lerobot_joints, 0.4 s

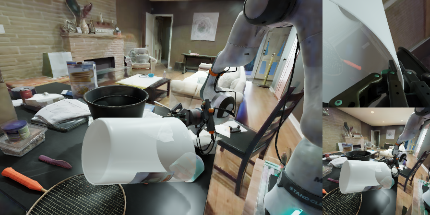R joints -24 27 -9 -140 89 77 -41, 467 32 217, 46 88 14, 47 -38 80, 7. Camera 159 505 522, 52 -74 -41, -80 -59 6
{"j1.pos": -23.6, "j2.pos": 27.5, "j3.pos": -9.0, "j4.pos": -140.5, "j5.pos": 88.9, "j6.pos": 77.1, "j7.pos": -40.8, "grip.pos": 8}

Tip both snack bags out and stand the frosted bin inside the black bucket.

{"j1.pos": -20.3, "j2.pos": 11.4, "j3.pos": -8.8, "j4.pos": -148.3, "j5.pos": 90.3, "j6.pos": 81.8, "j7.pos": -40.5, "grip.pos": 0}
